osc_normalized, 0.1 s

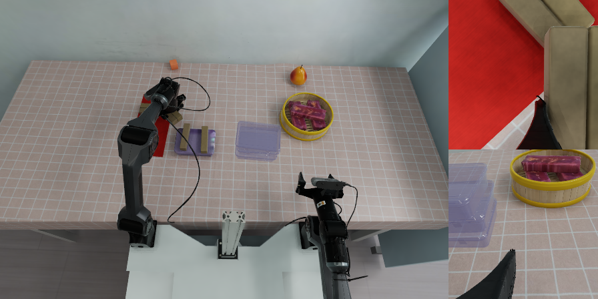R 169 -305 124, 91 -3 -40, -6 -100 -5, 100. L 473 248 68, 19 16 -97, 67 -74 1, 51. Camera -183 18 999, 46 0 -89, 1 -100 1

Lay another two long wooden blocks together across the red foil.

[0.000, 0.000, 0.000, 0.000, 0.000, 0.000, -1.00, -0.046, 0.088, -0.040, 0.035, -0.004, 0.211, 0.18]
